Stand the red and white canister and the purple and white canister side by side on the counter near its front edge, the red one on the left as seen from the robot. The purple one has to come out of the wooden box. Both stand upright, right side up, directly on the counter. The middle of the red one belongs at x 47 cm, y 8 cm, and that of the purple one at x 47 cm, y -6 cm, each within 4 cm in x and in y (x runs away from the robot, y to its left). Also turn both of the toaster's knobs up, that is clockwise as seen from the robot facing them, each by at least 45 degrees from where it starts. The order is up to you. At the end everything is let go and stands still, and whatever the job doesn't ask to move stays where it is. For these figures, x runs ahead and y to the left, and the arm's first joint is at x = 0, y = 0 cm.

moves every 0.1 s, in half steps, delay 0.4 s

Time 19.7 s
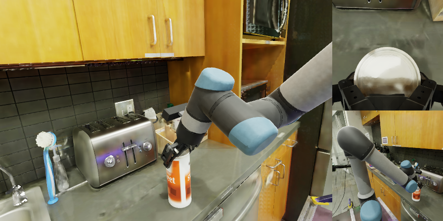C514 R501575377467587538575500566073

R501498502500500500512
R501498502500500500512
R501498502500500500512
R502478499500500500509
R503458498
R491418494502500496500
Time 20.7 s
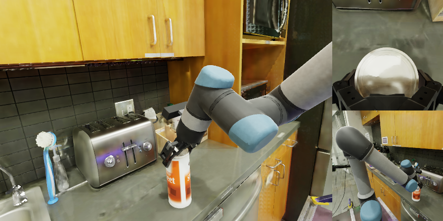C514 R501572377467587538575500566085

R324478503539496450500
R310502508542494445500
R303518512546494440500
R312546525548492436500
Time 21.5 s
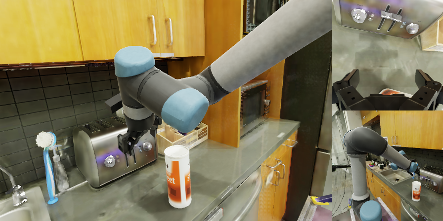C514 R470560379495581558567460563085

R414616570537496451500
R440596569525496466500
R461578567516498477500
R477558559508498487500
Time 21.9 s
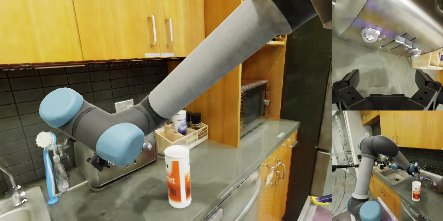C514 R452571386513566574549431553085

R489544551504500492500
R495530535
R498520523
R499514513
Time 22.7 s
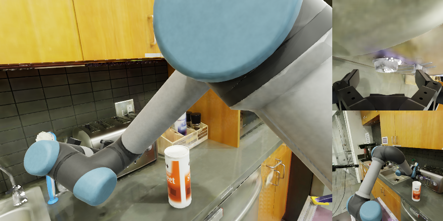C514 R444584398521555581537419545085

hold
hold
hold
hold
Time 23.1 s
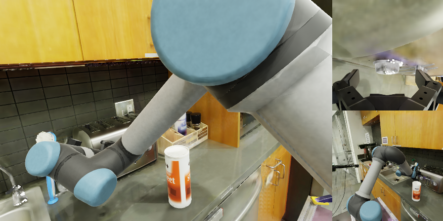C514 R444585398522554581537419545085

R500500500500500500460
R498500501500500500460
R498500501500500500460
hold
R500498500498500504460
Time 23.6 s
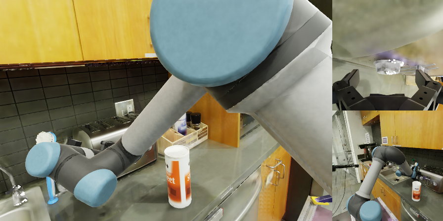C514 R444586398522554581537419545085

R500496500496500505460
R500496500491500511460
R500494500487502516460
R499496498481504522466
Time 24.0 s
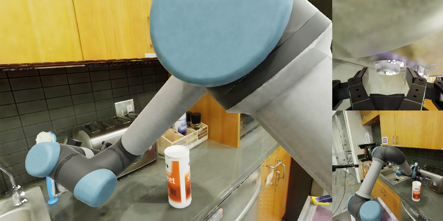C514 R444585399522554581537419545045

R501496497477504527467
R501498497474506532467
R501498497471506536490
R498496497468506538490
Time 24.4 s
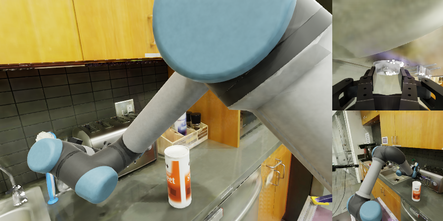C514 R444586399519559579541422548033

R498496497466506540490
R498496497466506540490
R498496497466506540490
R498496497468506541490
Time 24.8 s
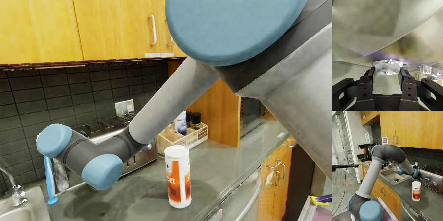C514 R444586398513569571552434555033

R498496497468508541490
R498494497468508541490
R498494497468508541490
R498494497466506540490
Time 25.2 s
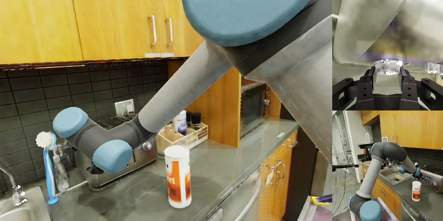C514 R443586398502580560562452562033

R498494497466506540490
R498494497468506541490
R498494497468506541490
R501494497471506536490
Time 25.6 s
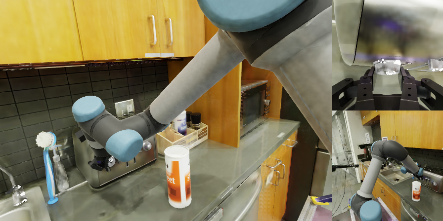C514 R443587398490587549571472565033

R501494497475506531490
R502494499483504521490
R502494499490502514490
R502492499496502508490
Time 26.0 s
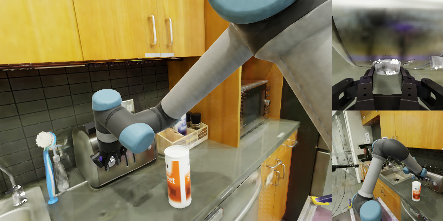C514 R442587397476590537575493565033

R503492501
R501492502
R501492502
R500492500
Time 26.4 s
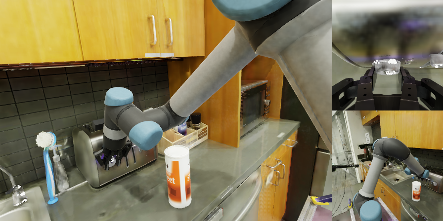C514 R442587397469590531576504564033

R500492500
R500494500
R500494500500500500523
R500496500500500500523
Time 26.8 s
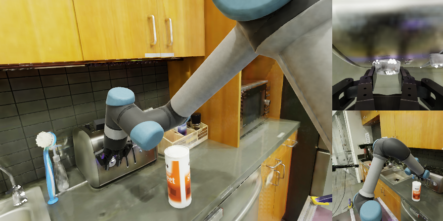C514 R442587397469590531577505564033

R499496498500500500523
R499496498500500500523
R510488486500500500518
R523482473
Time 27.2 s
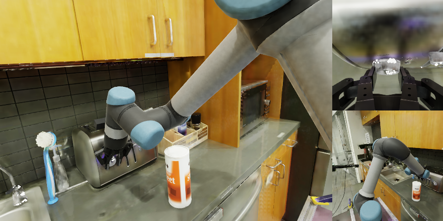C514 R443586397469590531577505564033

R558478485502498496500
R590476502503498493500
R619486540508498490500
R637494574510498486500
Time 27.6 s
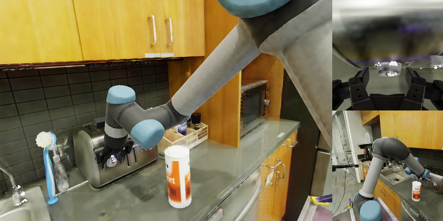C514 R443585396468590531577505564056

R646502599512496485500
R651506613512496482500
R636512616512496485500
R622516613512498485500
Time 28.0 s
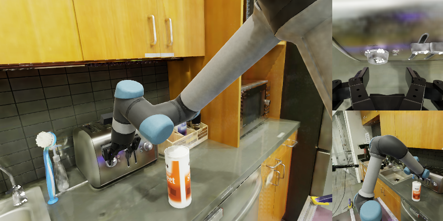C514 R454582398470590533577502564056

R580524601507498488500
R543532589506500491500
R514536568503500493500
R495536554
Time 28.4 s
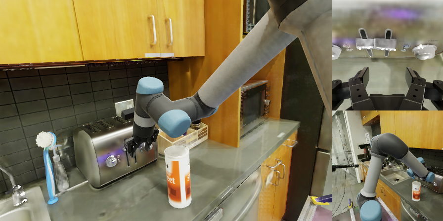C514 R471582412475589537576494565056

R492530534
R493524522
R496518512
R497514507
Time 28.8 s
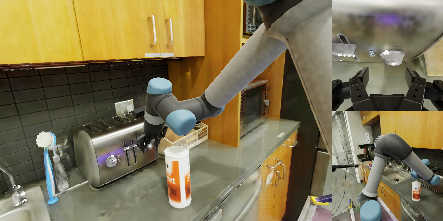C514 R476584421478589540575490565056

R499512506
R499512503
R501508502
R502506499
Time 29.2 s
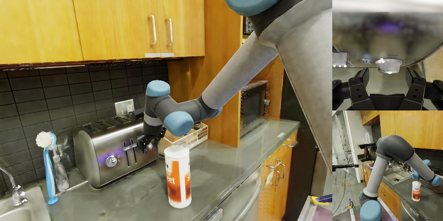C514 R475585424478589540575489565056

hold
hold
hold
hold
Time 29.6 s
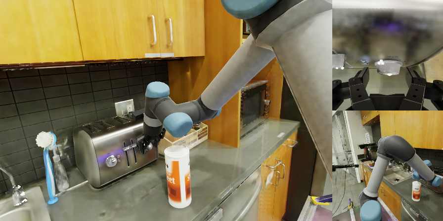C514 R475587424479589539575489565056

R501498502500500500460
R502498503500500500460
R502498503500500500460
R502498503
R501494502498500504460
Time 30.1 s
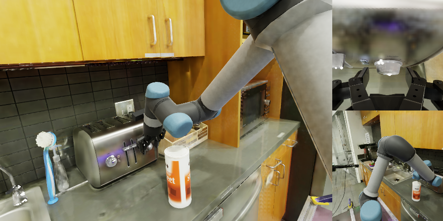C514 R475587424479589539575489565056

R499490503496500505469
R498490501491500511469
R498490501487502516469
R497490499482504524490
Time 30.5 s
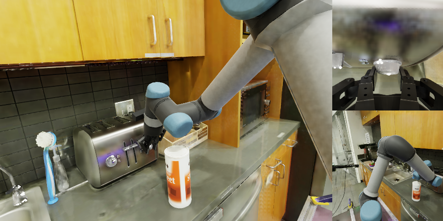C514 R475587424479590539575489565031

R497490499479504529490
R497490499474506532490
R497492499471506536490
R497492499470506537490
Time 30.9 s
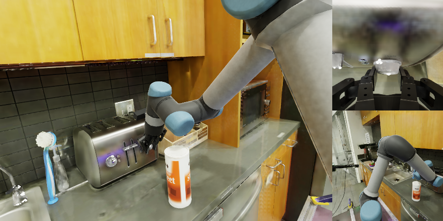C514 R475587424475590535576496565031

R497492499468508538490
R497492499469508540490
R497492499468508541490
R497494499468508541490
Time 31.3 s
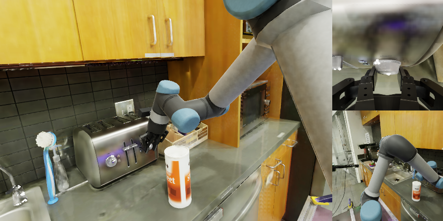C514 R475587424463589526576513563031

R499496498466506540490
R499496498466506540490
R499496498466506540490
R499496498466506540490
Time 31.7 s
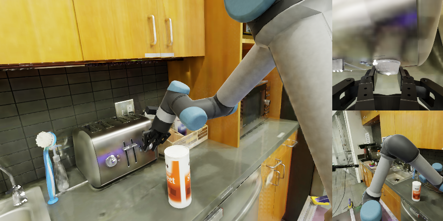C514 R474586424449585515574534558031

R499498498466508540490
R499498498466508540490
R497498499466508540490
R497498499470506535490
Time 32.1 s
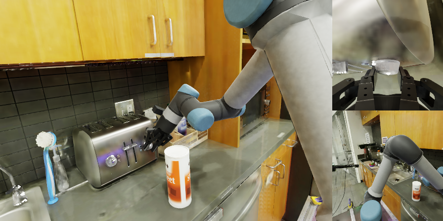C514 R474586424436577505568553550031

R497498499474504530490
R500498500483504521490
R500500500488502515490
R500500500494502509490
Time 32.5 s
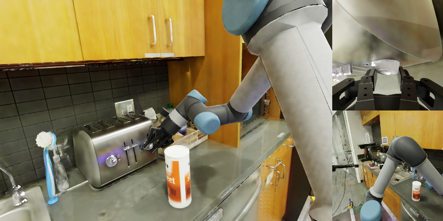C514 R473586423425566497560570539031

hold
hold
hold
hold
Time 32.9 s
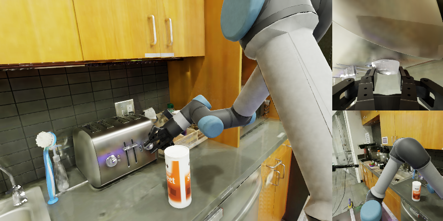C514 R473585423419559494554577533031

hold
hold
hold
R500500500500500500540
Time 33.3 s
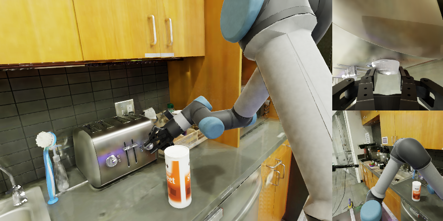C514 R473585423419558494553578532031

R500500500499500498540
R500500500499500498540
R500500500501500497540
R520490491502498499540
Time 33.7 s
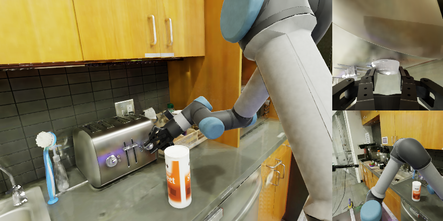C514 R473585423418558494553578532031

R539478483502498499533
R575454500513498491519
R606432518526496485513
R626414555543494474507
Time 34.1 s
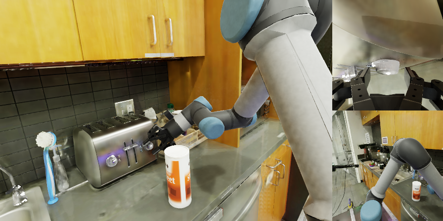C514 R474586423419558494553578532066

R638402583556492465500
R642396607564490459500
R643392623569490456500
R637398642572490454500
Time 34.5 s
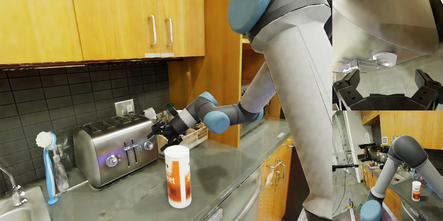C514 R483580424421561497556574538085

R631406655572490454500
R614424669571490455500
R599440679567490457500
R576458670557492464500
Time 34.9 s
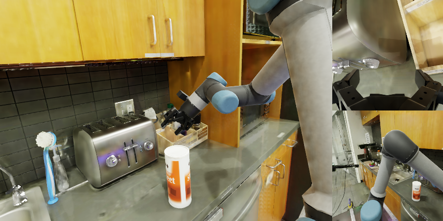C514 R500569437432573512565551557084

R559476658549494469500
R542488626538496477500
R530494598528496484500
R519498564517498489500
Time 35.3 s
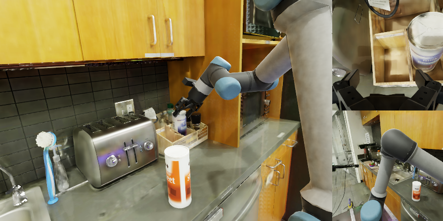C514 R513560457445578531569520570084

R511500538510498493500
R505500521505500497500
R502502511
R502502506
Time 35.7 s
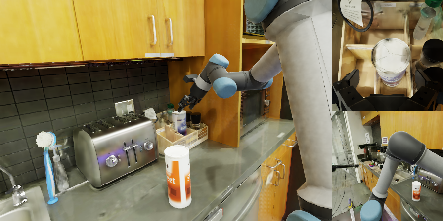C514 R518559472452577542568503573084

R501502504
hold
hold
hold
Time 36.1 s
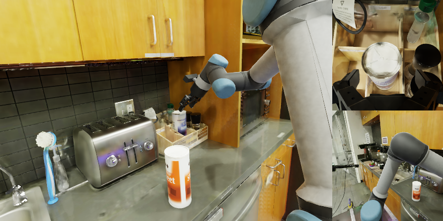C514 R518559474453577544568500573084

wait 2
R486512500
R469524501
R462538509
R457546515
R457552522
R459554525
R464550525
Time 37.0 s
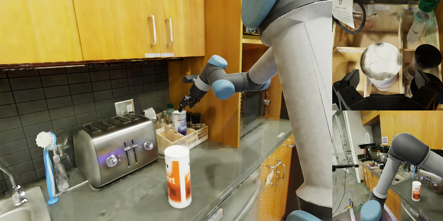C514 R517560475453577544568500573084

R469544521
R477532516
R484520508
R489512505
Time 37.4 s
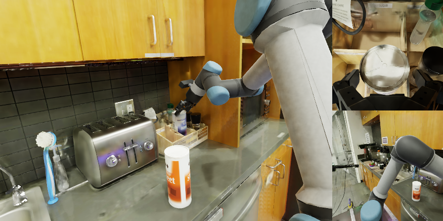C514 R512567478453577544568500573084

R493506500
R494502499
R496500498
R496500498
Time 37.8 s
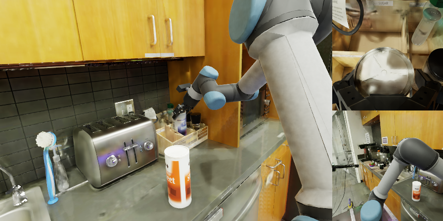C514 R510570480453577544568500573084

hold
hold
hold
R500500500500500500460
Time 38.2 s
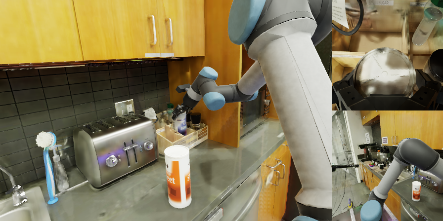C514 R509571480453577544568500573084

R500500500500500500460
R501500502500500500460
hold
R501500502500500500460
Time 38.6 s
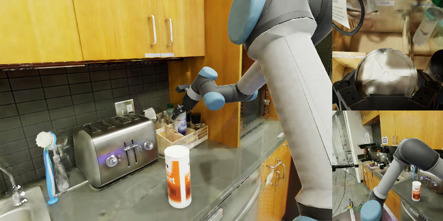C514 R509571480453577544568500573084

R501500502500500500460
R500500500500500500460
hold
hold
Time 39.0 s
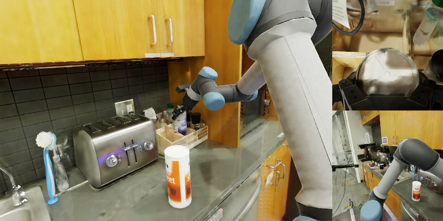C514 R509571480453577544568500573073

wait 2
R500478500
R500456500
R500416500
R500378500
R507350493
R513334487
R547366451
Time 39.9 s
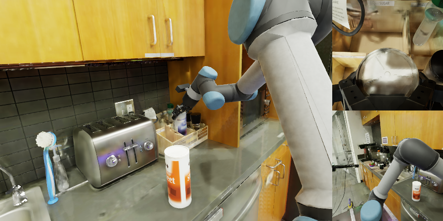C514 R509569480453577543568501573073

R579402417
R603442385
R619474362
R607500341
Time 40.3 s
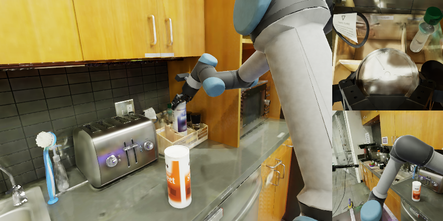C514 R510553479453577543568501573073

R592518325
R561534314
R534546308
R512556304
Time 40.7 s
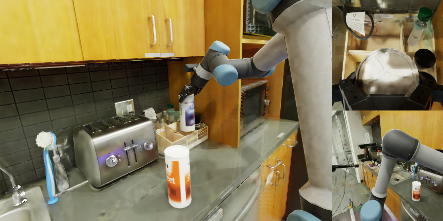C514 R522546465453577543568501573073

R498560304
R491564304
R487566301
R486566314
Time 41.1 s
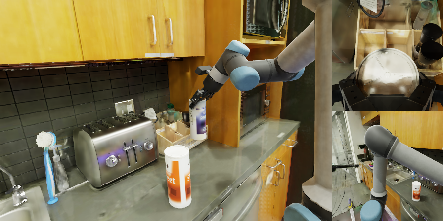C514 R529551443453577543568501573073

R486568326
R490572360
R493574389
R496566423
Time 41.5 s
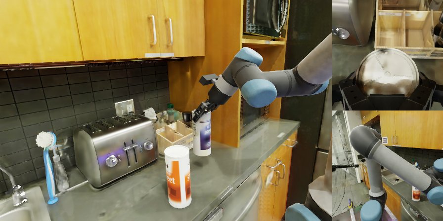C514 R528559420453577543568501573073

R499556448
R499538467
R499524481
R499514488
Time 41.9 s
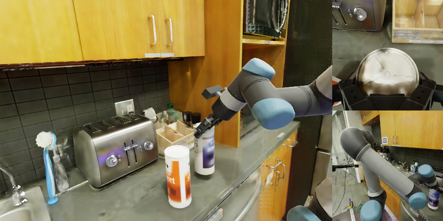C514 R527568404453577543568501573073

R498508494
R499504496
R499504496
R498502497
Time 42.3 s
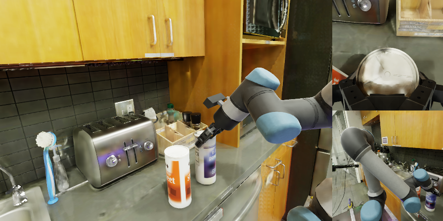C514 R527572401453577544568500573073

hold
hold
hold
hold
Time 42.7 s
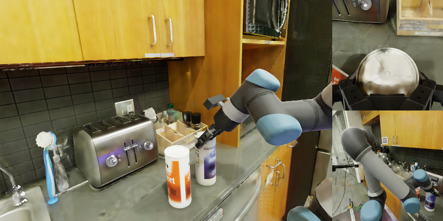C514 R527573400453577544568500573073

R501500502500500500514
R503498501500500500512
R503498501500500500512
R503498501500500500512
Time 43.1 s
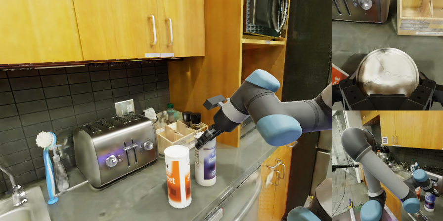C514 R527573400453577544568500573073

R508480494502500499509
R514462488
R526428478
R536402468
